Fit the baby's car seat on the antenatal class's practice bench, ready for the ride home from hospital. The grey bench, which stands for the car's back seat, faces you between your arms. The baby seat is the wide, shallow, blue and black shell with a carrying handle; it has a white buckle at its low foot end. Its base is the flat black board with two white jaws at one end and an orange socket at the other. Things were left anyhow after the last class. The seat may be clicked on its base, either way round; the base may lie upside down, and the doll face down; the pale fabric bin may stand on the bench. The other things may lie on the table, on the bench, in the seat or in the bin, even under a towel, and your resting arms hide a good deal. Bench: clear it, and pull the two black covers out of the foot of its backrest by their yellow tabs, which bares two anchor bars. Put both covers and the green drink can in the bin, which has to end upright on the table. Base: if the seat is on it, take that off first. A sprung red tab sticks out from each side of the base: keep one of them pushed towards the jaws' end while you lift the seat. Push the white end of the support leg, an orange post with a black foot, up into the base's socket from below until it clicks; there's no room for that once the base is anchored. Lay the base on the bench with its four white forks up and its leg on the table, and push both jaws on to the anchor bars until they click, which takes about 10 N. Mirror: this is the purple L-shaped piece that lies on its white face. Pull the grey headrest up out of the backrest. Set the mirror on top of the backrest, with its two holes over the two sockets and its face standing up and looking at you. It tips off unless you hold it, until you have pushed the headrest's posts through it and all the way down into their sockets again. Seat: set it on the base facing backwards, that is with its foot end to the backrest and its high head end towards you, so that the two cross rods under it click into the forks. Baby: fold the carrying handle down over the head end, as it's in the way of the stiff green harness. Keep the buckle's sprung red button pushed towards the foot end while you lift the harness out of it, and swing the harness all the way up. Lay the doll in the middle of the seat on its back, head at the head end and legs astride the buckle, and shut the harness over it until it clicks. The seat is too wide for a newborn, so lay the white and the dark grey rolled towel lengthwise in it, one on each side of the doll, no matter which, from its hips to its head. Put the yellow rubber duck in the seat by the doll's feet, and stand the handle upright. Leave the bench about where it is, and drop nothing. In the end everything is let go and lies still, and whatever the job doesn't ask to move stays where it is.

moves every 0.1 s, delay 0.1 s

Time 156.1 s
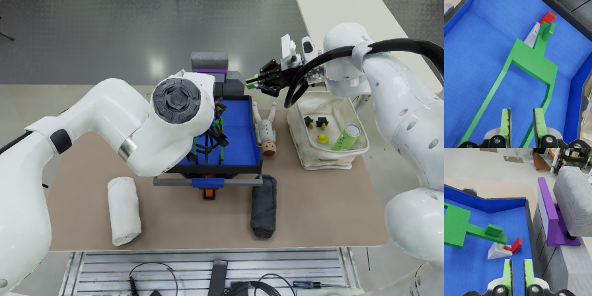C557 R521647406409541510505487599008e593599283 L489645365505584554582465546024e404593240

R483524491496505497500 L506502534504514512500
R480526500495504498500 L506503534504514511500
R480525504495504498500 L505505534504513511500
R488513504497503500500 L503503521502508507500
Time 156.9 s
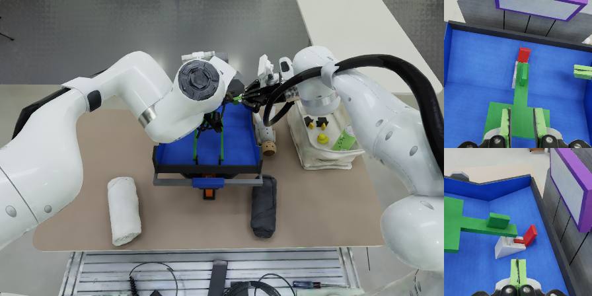C557 R509663404414548515515496599000e590599282 L491650386501581559598489514024e407594260

R495504503498501500500 L501504508501504503500
R496505503498502500500 L501504505501504504500
R493508503 L501507506501504503500
R493507503499501499500 L502507507501504502500
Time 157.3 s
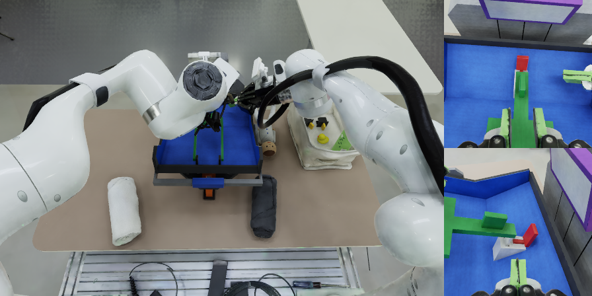C557 R507666405414549515516498599000e588600284 L491652390500580560600495507024e408595264

R495505503499501500500 L501504506501503502500
R496505503499502500500 L500505505501503503500
R495506503 L501505506501503503500
R495504502499501500500 L501504505501502502500
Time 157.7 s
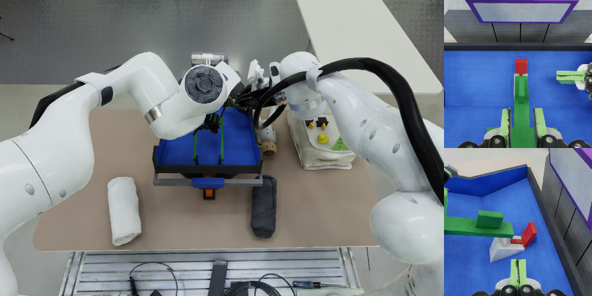C557 R505669406415550516518499598000e587601285 L491655392500579561600499502024e408595266

R498501501 L500501503
hold
hold
hold
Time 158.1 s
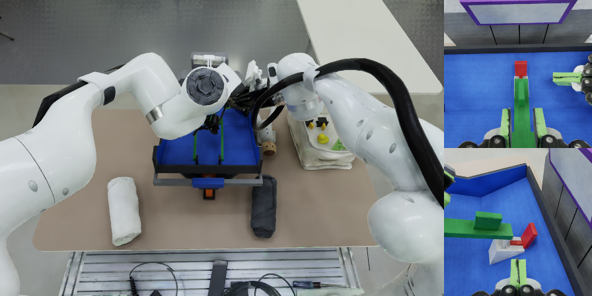C557 R504669406415550516519500598000e586602286 L491656393499579561600500501024e408596268

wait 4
R490507502 L500509508
R480514504 L500519515
R474518506 L501524520
R476515507 L501521519
R484507505 L501512513
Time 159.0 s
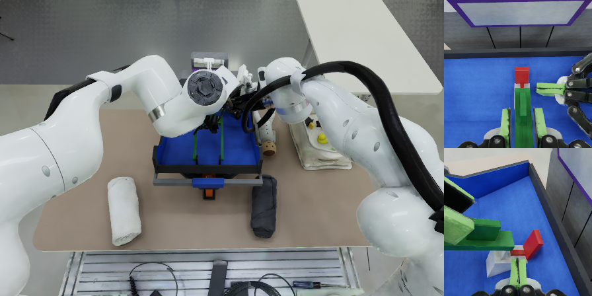C557 R497675407415551516518500598000e583604289 L491663398499579561600500501024e409597273

R489505504 L501509509
R494503506 L501505505500500500476
R497501509 L501501502500500500476
R499501511 L501499500501500500478
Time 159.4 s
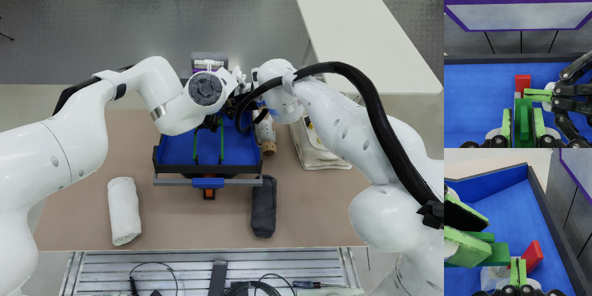C557 R493677409415550516519500598000e581606292 L491666401499579561600500501017e409598277

R500499511 L501500499500501500489
R501499507 L500500499500500500491
R500500505 L501500499500500500491
R500500504 L501500499500500500491
